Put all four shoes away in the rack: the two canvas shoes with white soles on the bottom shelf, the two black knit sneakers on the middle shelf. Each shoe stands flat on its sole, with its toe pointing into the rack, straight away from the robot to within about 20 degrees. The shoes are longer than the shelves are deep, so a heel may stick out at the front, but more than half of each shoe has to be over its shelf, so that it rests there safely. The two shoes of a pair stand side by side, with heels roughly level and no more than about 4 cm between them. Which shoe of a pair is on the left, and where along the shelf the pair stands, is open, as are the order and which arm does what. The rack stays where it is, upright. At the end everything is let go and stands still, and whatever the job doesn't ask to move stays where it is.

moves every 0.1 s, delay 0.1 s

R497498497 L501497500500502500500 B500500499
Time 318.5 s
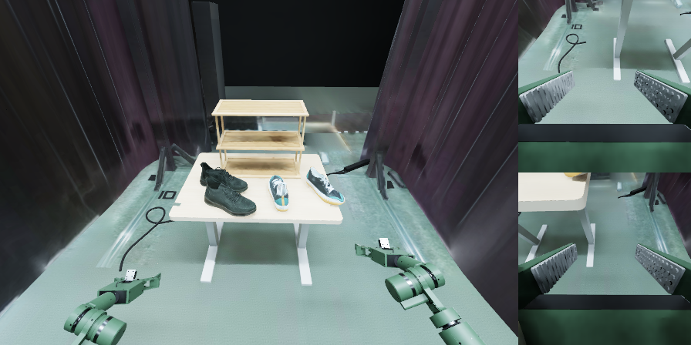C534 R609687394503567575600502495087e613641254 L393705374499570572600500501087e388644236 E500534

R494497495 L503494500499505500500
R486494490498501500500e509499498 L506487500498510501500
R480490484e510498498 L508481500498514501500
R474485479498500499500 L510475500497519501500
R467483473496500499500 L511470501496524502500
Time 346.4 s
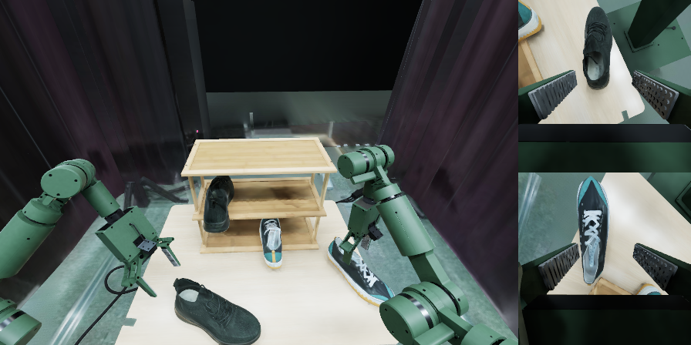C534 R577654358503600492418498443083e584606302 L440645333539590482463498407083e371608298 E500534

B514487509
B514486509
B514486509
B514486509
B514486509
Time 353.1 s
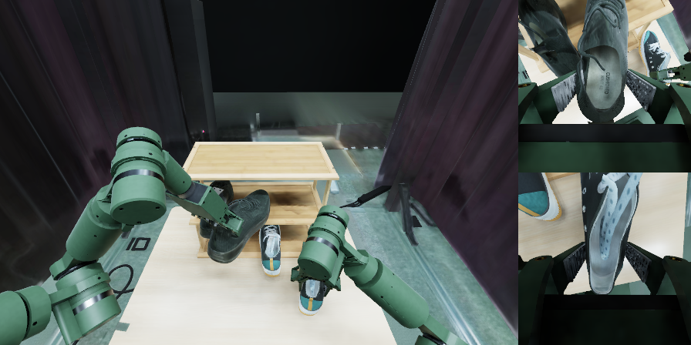C534 R540663337505599515598497482060e583620289 L482614355521590538591496458065e418594310 E500534

R505506529503486498490 L520502535500480501490
R504508541502492499490 L516504531500482500490
R502509551500496500490 L512506528501484500490
R499508545 L509507524500488500490
R495509538e486482511 L508507519500491500490
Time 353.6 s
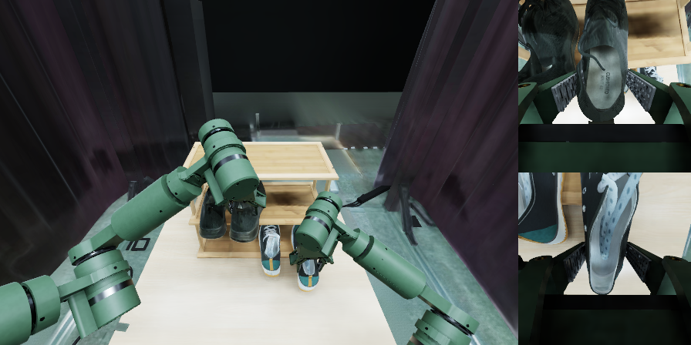C534 R540668359503598519600496501060e588614296 L491616372506590543600497492065e431584309 E500534

R494509527e485488506 L506507514500492500490
R494508517 L504507510500495500490
R496508510 L502508507500497500490
R498508505 L501508504
R499505502 L500504501
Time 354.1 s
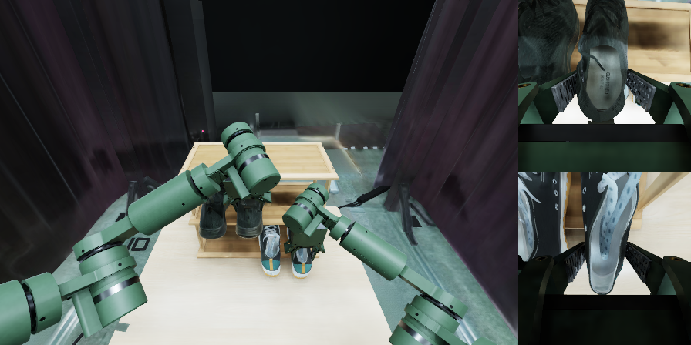C534 R538673370504598519600496501060e583608300 L493621379502590544600497503065e436580308 E500534

hold
hold
hold
R500501500500499500514 L500501500500499500514
R500501500500499500514 L500501500500499500514
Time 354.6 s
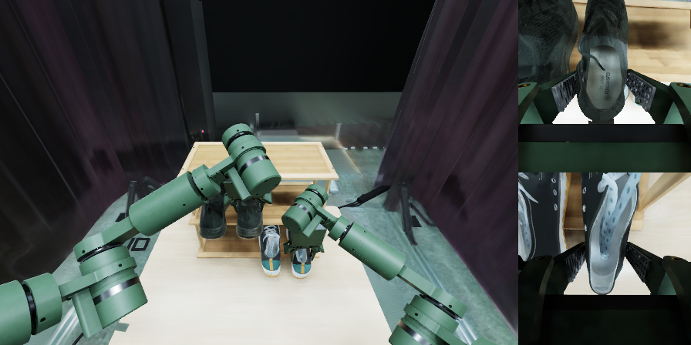C534 R538673370504598519600496501060e583608300 L493621379502590544600497503065e436580308 E500534

R500496496500500500513 L500497495500500500513
R500491492500500500506 L500493491500500500507
R500486487 L501489485
R500483483 L501485480
R499476476e496509492 L501479472
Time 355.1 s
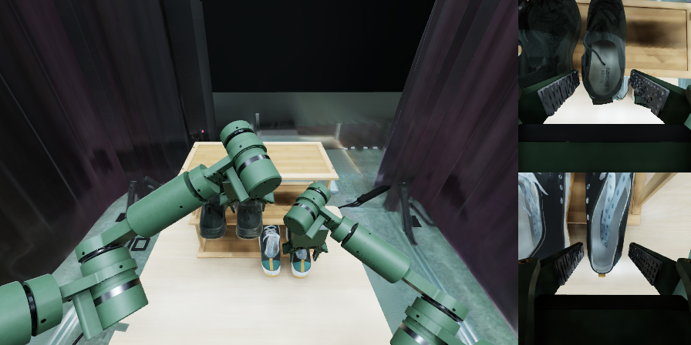C534 R538668366504598519600496502071e583609299 L493617374501590544600497503077e437580308 E500534

R499468469e493509491 L501474464
R497469469500500500514 L502474464500500500509
R498471472501499500514 L502475467500500500509
R498479481501499501510 L502483477500500500507
R499488489 L502490487
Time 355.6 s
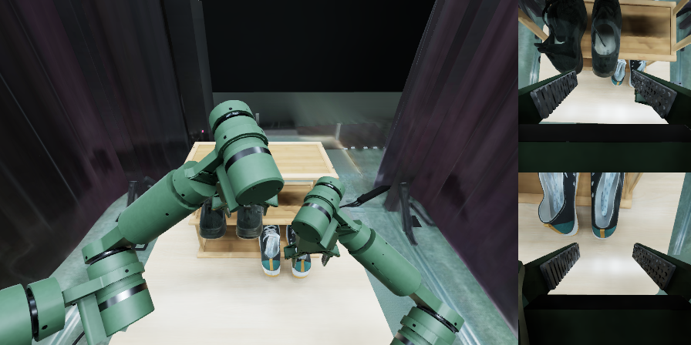C534 R538652350504598519600495502082e580612296 L493604356501590544600497503082e441578306 E500534

R500495495 L501496494
hold
hold
hold
hold
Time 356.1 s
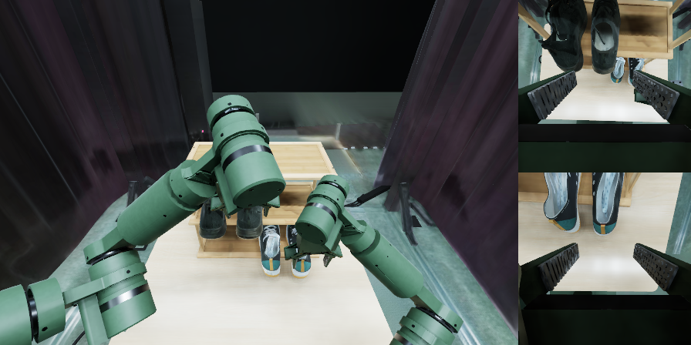C534 R538650349504598520600496502083e580612296 L494602354501590544600497503083e442577305 E500534

hold
hold
hold
hold
hold
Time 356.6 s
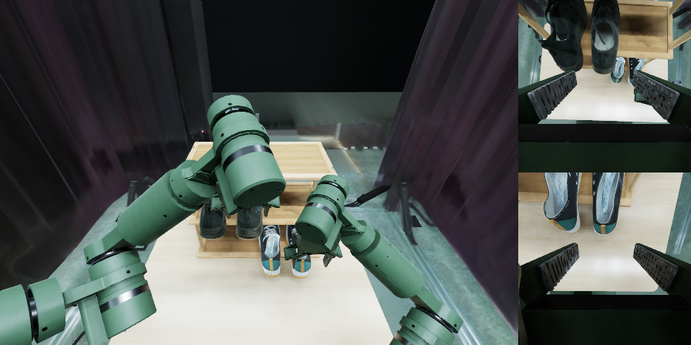C534 R538650348504598520600496502083e580612296 L494602354501590544600497503083e443577305 E500534

hold
hold
hold
hold
hold
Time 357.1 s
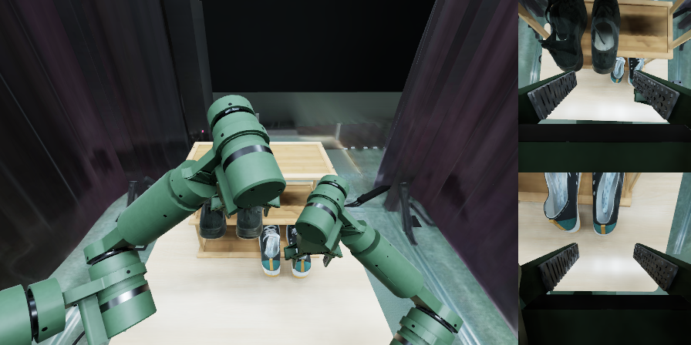C534 R538650348504598520600496502083e580612296 L494602354501590544600497503083e443577305 E500534

done
